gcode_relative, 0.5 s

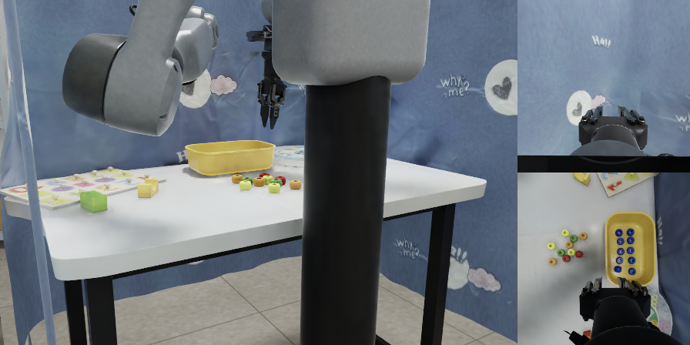R 492 -155 130, 3 7 -100, 100 -1 3, 41. L 476 315 303, 81 57 -8, 58 -82 0, 39. Camera -556 464 268, 85 -48 -22, -49 -87 0

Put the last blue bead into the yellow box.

T1 G91 G1 X-30.2 Y4.0 Z26.7 A-3.8 B1.6 C-0.2 S41.2
T2 G91 G1 X0.0 Y0.0 Z0.0 A0.0 B0.0 C0.0 S39.6
